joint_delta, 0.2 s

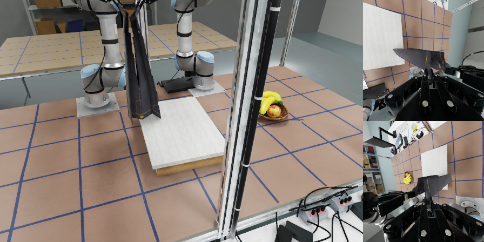R joints 72 -98 53 -36 -58 -14, 361 -201 645, 3 54 -84, -10 -83 -54, 12. L joints -118 -101 -45 -110 60 -31, 369 -121 632, -3 -54 -84, -1 -84 54, 11. Camera 1498 -334 815, -78 28 -55, 34 94 0

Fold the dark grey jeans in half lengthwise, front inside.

R489505492516506476489 L497501496514493498489
